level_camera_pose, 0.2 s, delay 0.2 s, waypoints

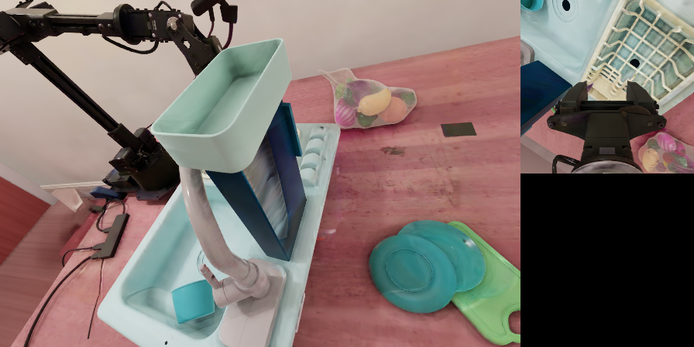R -108 210 296, 15 93 -34, -15 36 92, 53. Camera 378, -22 72 66, 96 29 0
R473552324515593466485536592053

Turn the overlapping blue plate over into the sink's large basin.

R489551323514591461486541590053
